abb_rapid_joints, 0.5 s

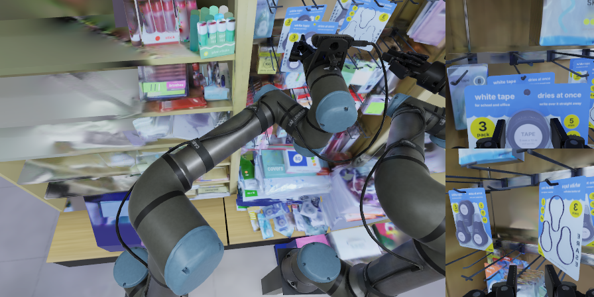R joints -126 -100 -93 -1 162 -11, 529 -522 1146, 81 58 -5, 58 -81 -5, 31. L joints -142 -111 -69 -8 137 -6, 507 -255 1216, 99 -9 -7, -9 -100 0, 47. Camera -120 8 1615, 55 -1 -83, -2 -100 -1
T_ROB_R: MoveAbsJ [-125.5,-100.4,-93.4,-0.7,161.8,-10.8], vmax, fine, tool0;
T_ROB_R: g_MoveTo 31.1;
T_ROB_L: MoveAbsJ [-142.1,-111.3,-68.7,-7.6,137.1,-5.9], vmax, fine, tool0;
T_ROB_L: g_MoveTo 47.1;

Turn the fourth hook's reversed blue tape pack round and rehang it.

T_ROB_R: MoveAbsJ [-128.4,-120.9,-67.5,-10.5,177.7,-15.0], vmax, fine, tool0;
T_ROB_R: g_MoveTo 30.9;
T_ROB_L: MoveAbsJ [-138.3,-122.3,-52.1,-14.2,138.8,-6.7], vmax, fine, tool0;
T_ROB_L: g_MoveTo 7.1;
